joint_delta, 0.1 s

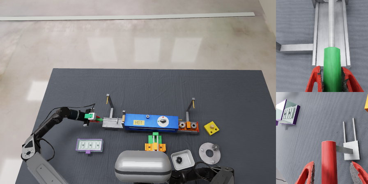R joints -20 140 -33 79 63 -78, 221 -8 73, 47 70 -54, 22 -68 -70, 40. L joints -25 125 -98 -38 55 90, 482 291 121, 6 -71 -70, -98 8 -16, 18. Camera 62 -3 1261, 48 2 -88, -1 -100 -2

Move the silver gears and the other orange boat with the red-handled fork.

R505521476505495507501 L500500500500500500482
